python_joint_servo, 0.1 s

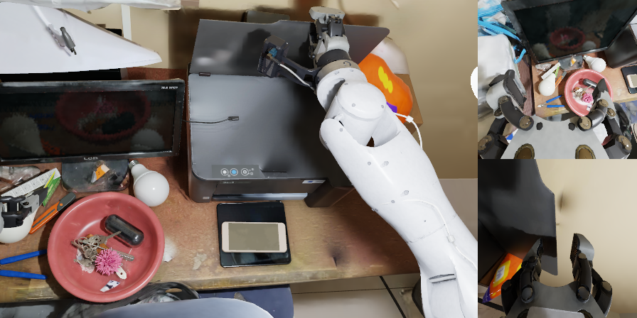R joints 8 -45 8 -76 -86 -18 33, 730 -294 426, 98 -1 -21, 21 0 98, 50. L joints 69 -54 -86 -135 56 21 -80, 461 244 305, 82 -12 -56, -15 -99 -1, 121. Camera 144 5 1037, 44 -18 -88, -8 -98 16
right.servo_j([0.141, -0.780, 0.146, -1.334, -1.509, -0.309, 0.578])
right.gripper.move(0.050)
left.servo_j([1.205, -0.943, -1.504, -2.356, 0.985, 0.372, -1.394])
left.gripper.move(0.121)

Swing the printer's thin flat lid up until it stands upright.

right.servo_j([0.159, -0.856, 0.141, -1.205, -1.527, -0.317, 0.526])
right.gripper.move(0.049)
